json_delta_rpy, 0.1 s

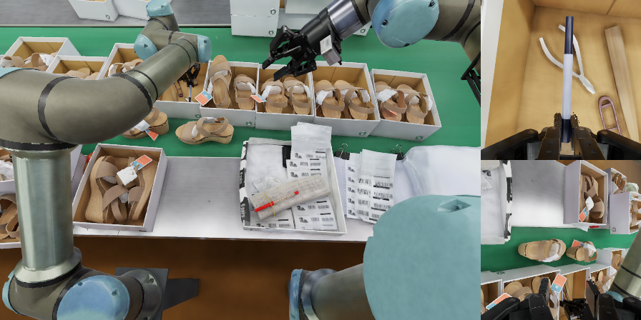R 548 -67 342, 0 71 -70, 0 70 71, 45. L 799 240 50, 1 -10 -99, -11 99 -10, 11. Camera 68 -3 757, 46 2 -89, 3 -100 -1

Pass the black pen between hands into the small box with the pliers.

{"right": {"grip": 0.52}, "left": {"position": {"x": -0.6, "y": -0.2, "z": -7.3}, "grip": 0.00}}
